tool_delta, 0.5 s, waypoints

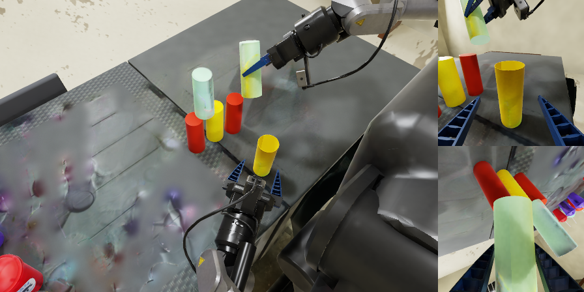R 88 526 592, -75 66 -1, -38 -44 -81, 54. L 115 663 361, 35 0 94, 94 0 -35, 88. Camera 767, 1 84 55, 100 -1 0

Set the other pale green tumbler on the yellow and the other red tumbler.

R487543555486480427482 L500500501500500500501
